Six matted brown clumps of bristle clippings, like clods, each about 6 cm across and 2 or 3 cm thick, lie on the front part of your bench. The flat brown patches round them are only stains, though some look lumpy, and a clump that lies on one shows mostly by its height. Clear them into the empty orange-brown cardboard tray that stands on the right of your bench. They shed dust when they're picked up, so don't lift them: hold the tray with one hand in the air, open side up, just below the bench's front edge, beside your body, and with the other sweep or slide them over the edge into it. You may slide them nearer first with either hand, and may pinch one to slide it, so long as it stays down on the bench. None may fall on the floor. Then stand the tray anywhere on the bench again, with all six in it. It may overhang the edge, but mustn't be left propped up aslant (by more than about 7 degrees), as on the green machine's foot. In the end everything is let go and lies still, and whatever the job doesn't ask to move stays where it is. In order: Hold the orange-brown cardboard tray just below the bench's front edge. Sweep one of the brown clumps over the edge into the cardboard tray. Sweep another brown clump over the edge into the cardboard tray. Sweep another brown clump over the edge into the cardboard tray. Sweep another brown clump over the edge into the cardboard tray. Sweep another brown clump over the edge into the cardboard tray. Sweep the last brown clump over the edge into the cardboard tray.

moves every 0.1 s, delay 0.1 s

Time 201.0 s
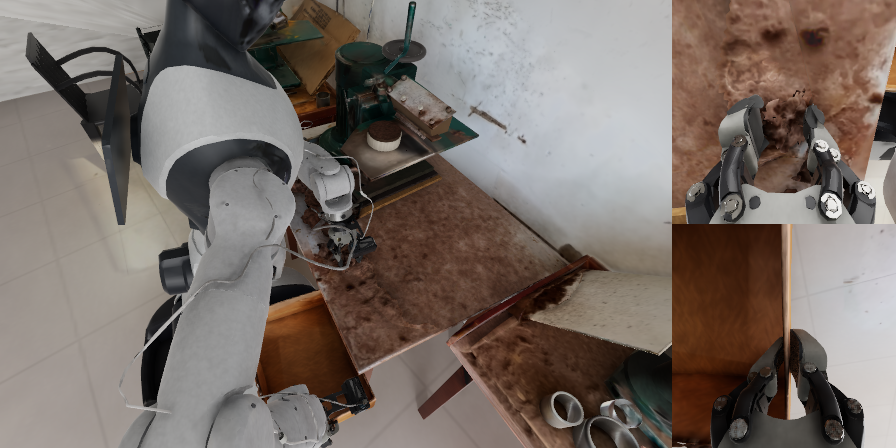C550 R493725283523596515538505408005e466588259 L506700385515592464407501463038e450648470

L491499461500520500504
L491501453500524500500
L497500451500520500500
L504501455500514499500
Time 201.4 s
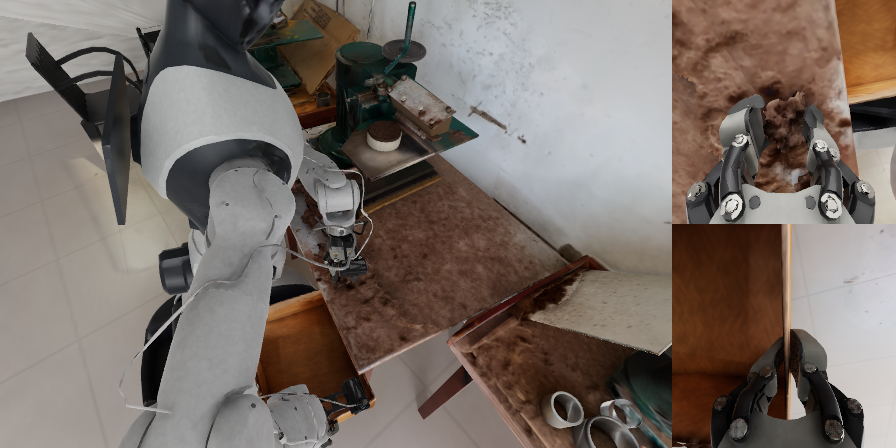C550 R493725283523596515538505408005e466588259 L503700367504592461400501492037e458646459

L506500456500511499500
L504501457501511500500
L491500464499517500500
L479500472496522501500
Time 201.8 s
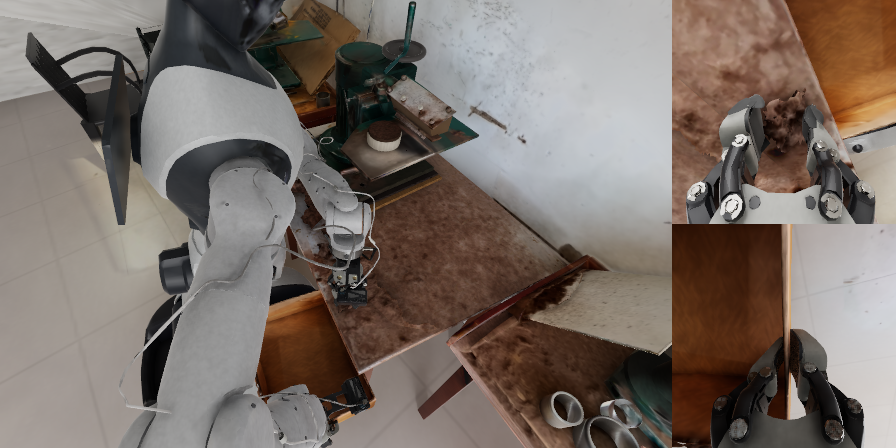C550 R493725283523596515538505408005e466588259 L504700351498592460400501508036e466644447

L472501479496521501500
L469500482496520501500
L468499486493514502520e509494504
L471498489490508504520e506496513
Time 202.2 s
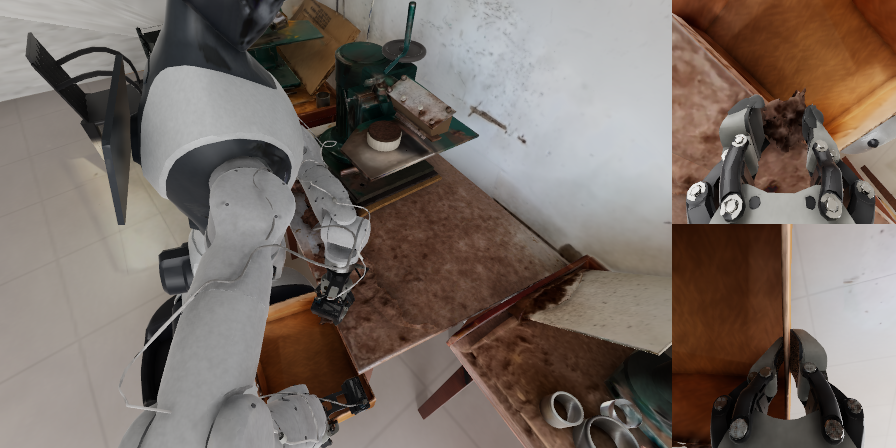C550 R493725283523596515538505408005e466588259 L492700342483588456407501537039e468642442

L475499494490506504535
L476499493490505504525
L487489502495498502514
L499479512499492501500e503496523
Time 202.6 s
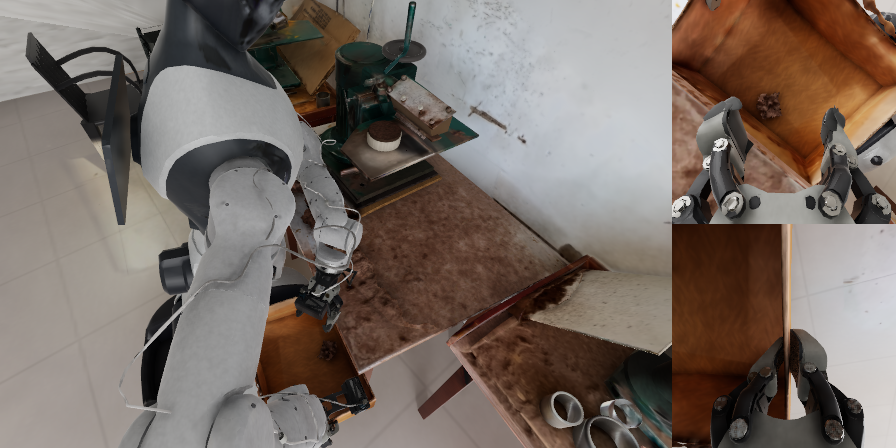C550 R493725283523596515538505408005e466588259 L483699339476580446409501543076e468642448

L513479522501482500500e497499532
L521488533504475498500
L520492536503472500500
L520492535503472500500
